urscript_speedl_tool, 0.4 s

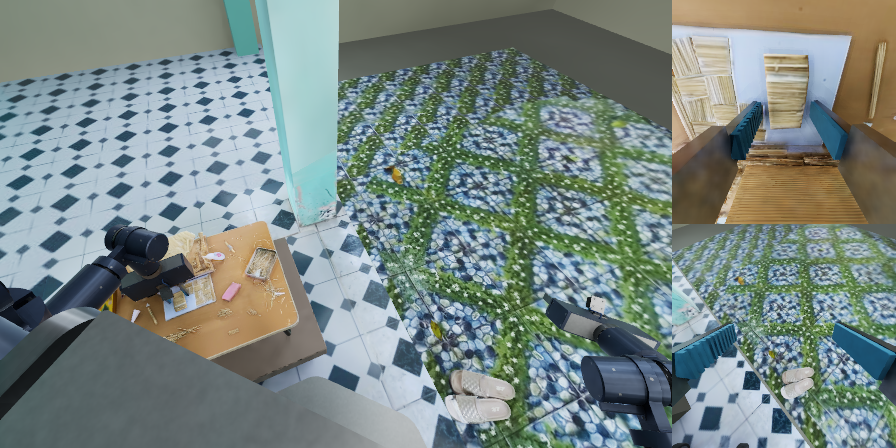R 586 692 289, 27 68 68, 92 1 -38, 92. L -482 843 378, 0 100 0, -88 0 -48, 45. Base. Head 22 52. Camera 860, 1 79 62, 100 -1 0

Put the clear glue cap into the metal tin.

speedl(in_tool([0.000, 0.000, 0.000, 0.00, 0.00, 0.00]), a=5) # right
rq_move(1) # right
speedl(in_tool([0.000, -0.004, -0.010, 0.01, -0.01, 0.01]), a=5) # left
rq_move(132) # left
set_base([0.000, 0.000, 0.000])
set_head([0.00, 0.00])
